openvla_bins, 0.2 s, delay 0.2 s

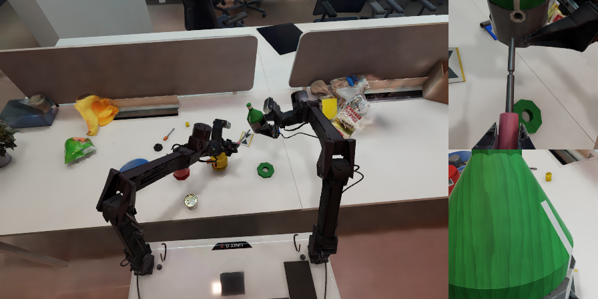R 143 -99 963, -86 16 49, 22 -74 63, 68. L 44 -18 905, 77 -11 63, 64 21 -74, 14. Camera 913, -2 -57 -82

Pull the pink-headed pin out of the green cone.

128 128 128 128 128 128 77 127 128 127 128 128 128 0
